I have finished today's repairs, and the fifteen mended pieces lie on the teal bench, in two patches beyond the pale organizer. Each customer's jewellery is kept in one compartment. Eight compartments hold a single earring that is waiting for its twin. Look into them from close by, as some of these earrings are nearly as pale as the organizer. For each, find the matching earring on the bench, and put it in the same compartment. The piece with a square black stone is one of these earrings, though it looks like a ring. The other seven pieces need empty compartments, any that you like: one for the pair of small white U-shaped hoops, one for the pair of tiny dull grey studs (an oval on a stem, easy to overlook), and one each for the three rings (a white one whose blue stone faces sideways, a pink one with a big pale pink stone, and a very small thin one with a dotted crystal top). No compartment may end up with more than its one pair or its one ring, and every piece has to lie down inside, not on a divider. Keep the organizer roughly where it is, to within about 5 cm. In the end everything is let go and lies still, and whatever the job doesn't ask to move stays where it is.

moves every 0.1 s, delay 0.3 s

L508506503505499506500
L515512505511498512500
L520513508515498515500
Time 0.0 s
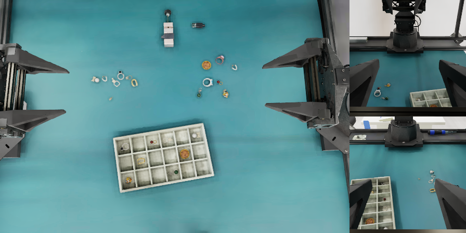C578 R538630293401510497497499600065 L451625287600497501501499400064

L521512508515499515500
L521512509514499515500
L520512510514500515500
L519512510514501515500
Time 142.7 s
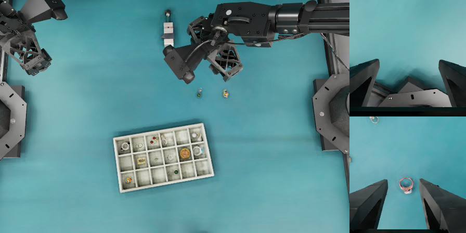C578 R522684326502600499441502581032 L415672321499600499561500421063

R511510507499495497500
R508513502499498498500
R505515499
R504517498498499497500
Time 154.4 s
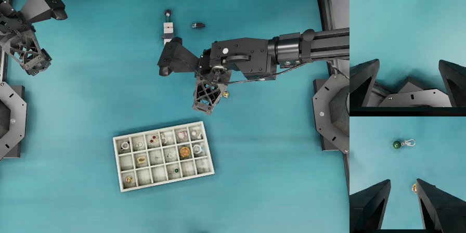C578 R522685307502600497535502594026 L415672321499600499561500421063

R525504524499511499500
R527505527499512499500
R523504523500511499500
R520505517500511498500
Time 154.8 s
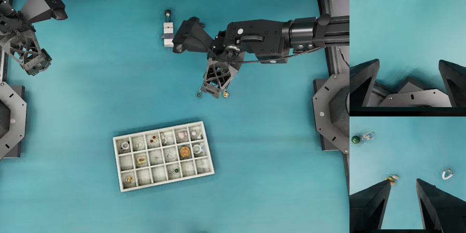C578 R529685316501600497547502588026 L415672321499600499561500421063

R517506513499512498500
R516506512499512499500
R513506509499509499500
R509508504499505499500
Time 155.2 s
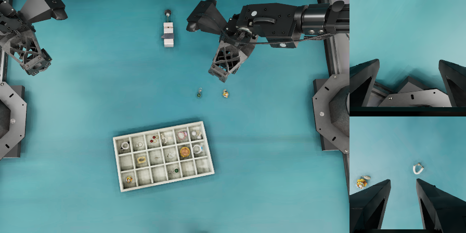C578 R535686324501600497559502581026 L415672321499600499561500421063

R507511500
R506513498
R506512498
R506515497499502497500
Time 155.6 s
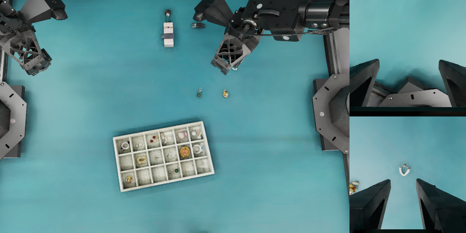C578 R538687328500600497565502576026 L415672321499600499561500421063

R506516496499501497500
R506515496499501497500
R506513496499501497500
R507511496499500497500
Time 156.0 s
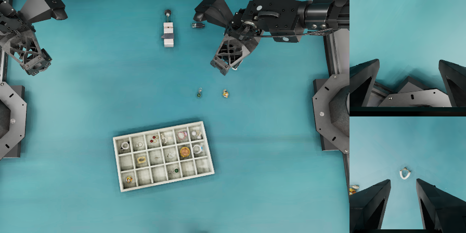C578 R537688328499600498566502575026 L415672321499600499561500421063

R506509495498500497500
R507509495498500497500
R507509496499500497500
R507509496499500497500
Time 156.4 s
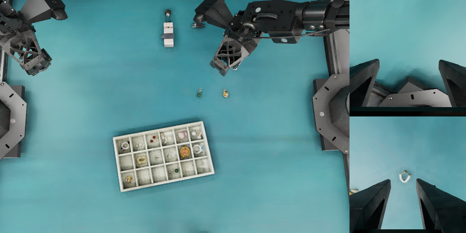C578 R537689328499600498567502574026 L415672321499600499561500421063

R504506497
R502504497
R501502498
hold
hold
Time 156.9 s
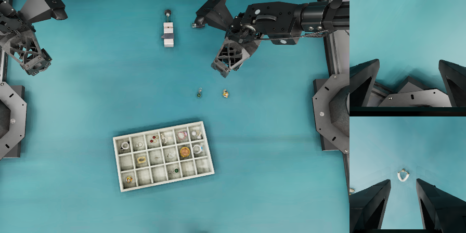C578 R539691327501600497567502574025 L415672321499600499561500421063

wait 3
R501505500500501500500
R501509499499503500500
R501511499499504499500
R500508500500504500500
R500507500
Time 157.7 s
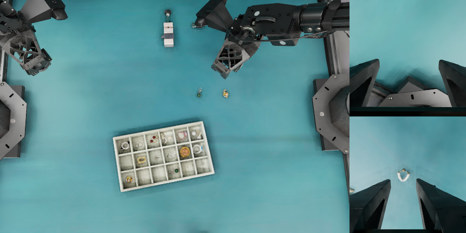C578 R539692327501600497567501574025 L415672321499600499561500421063

R500508500
R500507500
R500506500
R500505500
